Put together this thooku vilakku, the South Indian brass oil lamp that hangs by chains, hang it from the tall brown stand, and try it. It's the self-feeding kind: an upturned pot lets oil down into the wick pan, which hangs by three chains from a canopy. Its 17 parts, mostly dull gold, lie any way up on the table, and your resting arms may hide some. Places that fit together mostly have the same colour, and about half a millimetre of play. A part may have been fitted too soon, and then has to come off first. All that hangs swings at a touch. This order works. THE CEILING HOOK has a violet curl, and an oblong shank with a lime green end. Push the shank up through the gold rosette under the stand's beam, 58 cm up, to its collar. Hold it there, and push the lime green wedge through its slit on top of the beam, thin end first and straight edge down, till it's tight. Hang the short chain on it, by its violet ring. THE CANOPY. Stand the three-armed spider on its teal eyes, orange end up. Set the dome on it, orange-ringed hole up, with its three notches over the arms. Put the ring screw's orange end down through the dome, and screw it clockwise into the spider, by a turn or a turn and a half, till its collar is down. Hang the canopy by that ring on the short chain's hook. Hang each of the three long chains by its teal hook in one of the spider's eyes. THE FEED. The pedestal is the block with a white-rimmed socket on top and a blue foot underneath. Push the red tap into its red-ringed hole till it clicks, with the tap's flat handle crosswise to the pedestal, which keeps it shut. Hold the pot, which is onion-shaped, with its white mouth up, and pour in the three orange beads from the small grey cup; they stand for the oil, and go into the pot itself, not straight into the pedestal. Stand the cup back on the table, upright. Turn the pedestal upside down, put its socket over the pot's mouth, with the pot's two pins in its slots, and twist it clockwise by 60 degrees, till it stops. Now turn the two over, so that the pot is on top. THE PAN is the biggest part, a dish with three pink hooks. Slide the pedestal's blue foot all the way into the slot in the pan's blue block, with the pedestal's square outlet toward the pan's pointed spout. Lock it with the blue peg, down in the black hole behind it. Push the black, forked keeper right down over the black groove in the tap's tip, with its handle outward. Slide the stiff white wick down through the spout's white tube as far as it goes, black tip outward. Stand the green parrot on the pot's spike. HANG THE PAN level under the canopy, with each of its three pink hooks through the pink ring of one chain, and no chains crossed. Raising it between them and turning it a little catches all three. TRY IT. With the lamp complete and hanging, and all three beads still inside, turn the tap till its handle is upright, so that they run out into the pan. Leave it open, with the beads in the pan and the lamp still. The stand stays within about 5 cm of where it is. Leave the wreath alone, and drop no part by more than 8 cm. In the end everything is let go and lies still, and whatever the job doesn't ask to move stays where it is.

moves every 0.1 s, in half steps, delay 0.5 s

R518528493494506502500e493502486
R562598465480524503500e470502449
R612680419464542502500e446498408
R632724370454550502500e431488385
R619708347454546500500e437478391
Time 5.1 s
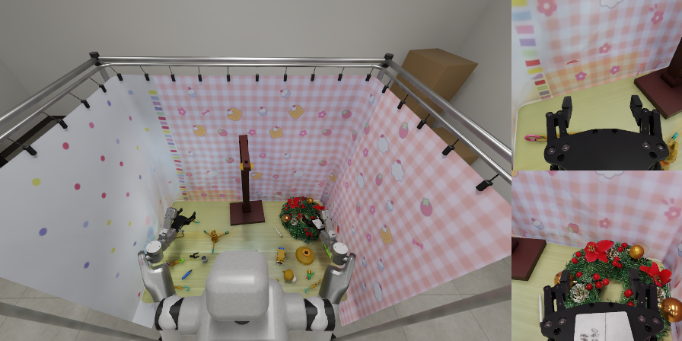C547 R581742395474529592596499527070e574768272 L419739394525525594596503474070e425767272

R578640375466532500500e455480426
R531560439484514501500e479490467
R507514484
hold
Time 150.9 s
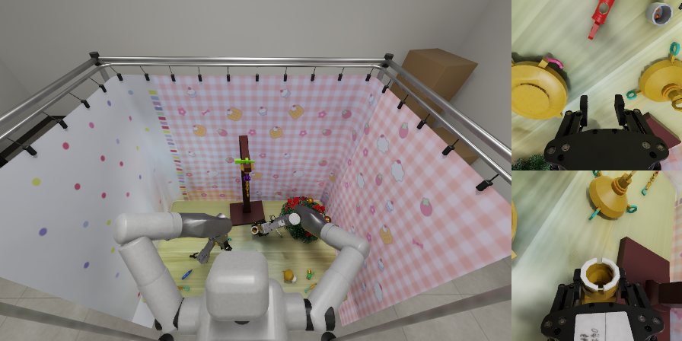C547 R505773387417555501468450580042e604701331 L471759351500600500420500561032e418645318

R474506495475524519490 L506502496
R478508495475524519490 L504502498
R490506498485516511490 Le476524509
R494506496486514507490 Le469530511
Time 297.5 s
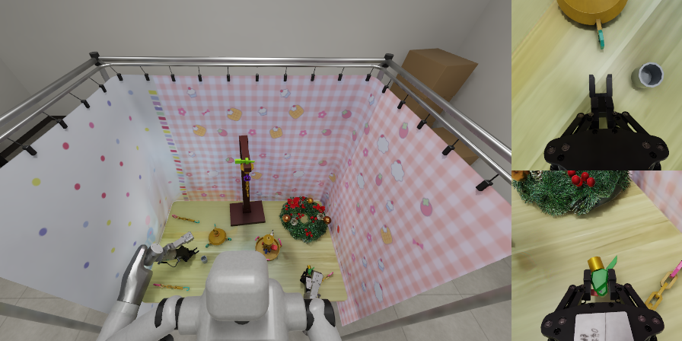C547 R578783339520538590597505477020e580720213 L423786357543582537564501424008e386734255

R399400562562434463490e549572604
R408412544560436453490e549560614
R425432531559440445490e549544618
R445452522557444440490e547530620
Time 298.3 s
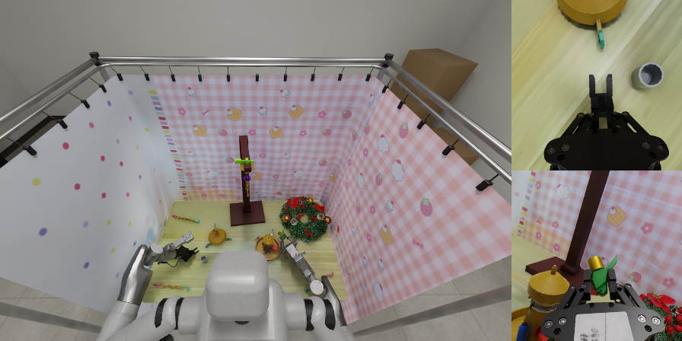C547 R540749368439477576577459549019e597746243 L423786357543582537564501424008e386734255

R537502532526484455490e523482563
R535502530519492467490e516484547
R523500519513496479490e509490526
R510498506504498492490e503496512
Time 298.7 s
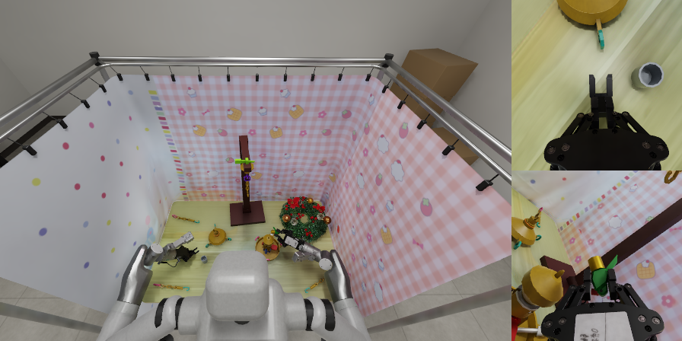C547 R534746371410491543530417546019e605749264 L423786357543582537564501424008e386734255

R504498504
hold
hold
hold
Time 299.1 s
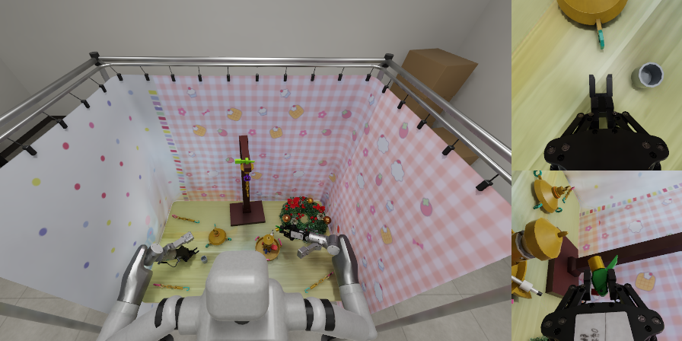C547 R540748376407513533499406533019e610746276 L423786357543582537564501424008e386734255

hold
R494498498502498498490e502498504
R478494495506492494490e503496514
R460486492513484487490e505492530
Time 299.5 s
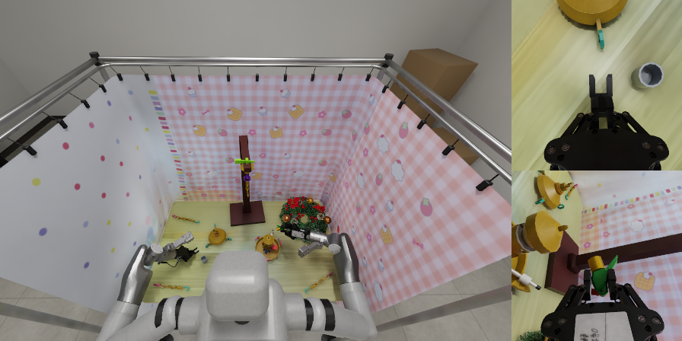C547 R541748376407514533497405532019e610746277 L423786357543582537564501424008e386734255

R444478488519478481490e506488544
R433474483523472475490e510482556
R429478477527468469490e511474565
R433480475534466463490e513464569
R441486473536466460490e513456569
R455490474538466456490e513448567
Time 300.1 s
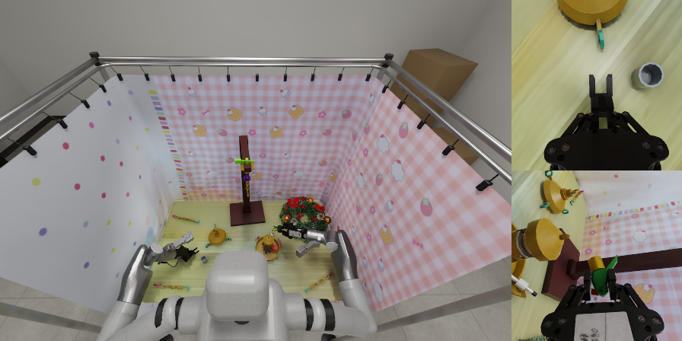C547 R536747375406519527488404526019e611744281 L423786357543582537564501424008e386734255

R469496477540468454490e513442561
R485500483542472454490e514436553
R498502490540474454490e514434543
R512502497538478456490e512434537
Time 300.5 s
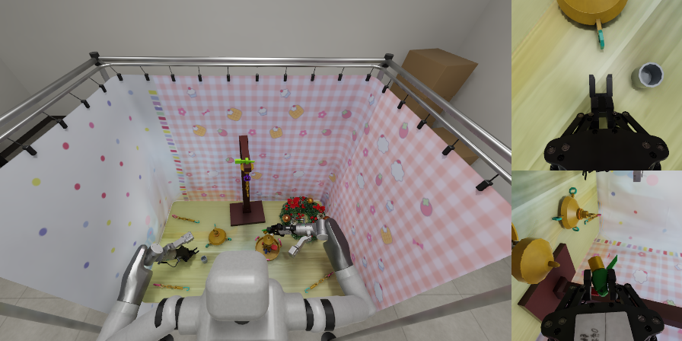C547 R522744370408537512463407501019e613739293 L423786357543582537564501424008e386734255

R522502503536482458490e511438527
R528500505532486461490e511442519
R528496509527488467490e509448512
R528494509523492473490e508458506
